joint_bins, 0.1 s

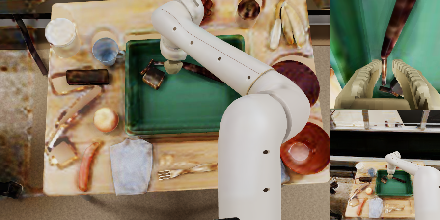R joints -5 64 49 55 -41 75 -49, 672 -100 22, 1 0 -100, -99 11 -1, 26. Camera 154 -20 1323, 28 -3 -96, -10 -99 0

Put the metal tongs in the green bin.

127 123 129 130 130 131 128 45
